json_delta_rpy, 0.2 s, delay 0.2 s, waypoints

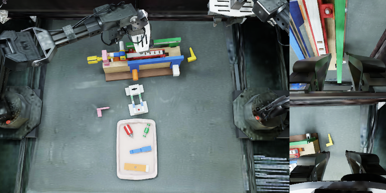R 273 -283 231, 9 7 -99, 0 -100 -7, 31. L 254 -47 121, 5 -26 -96, 99 11 3, 25. Camera -180 -17 993, 25 -1 -97, 1 -100 1

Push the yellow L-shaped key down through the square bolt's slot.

{"right": {"position": {"x": 0.0, "y": 18.6, "z": -16.9}, "rotation": {"roll": 0.4, "pitch": 2.8, "yaw": -9.8}, "grip": 0.50}, "left": {"position": {"x": 10.8, "y": 18.7, "z": 28.0}, "rotation": {"roll": -0.1, "pitch": 0.2, "yaw": 0.0}, "grip": 0.42}}
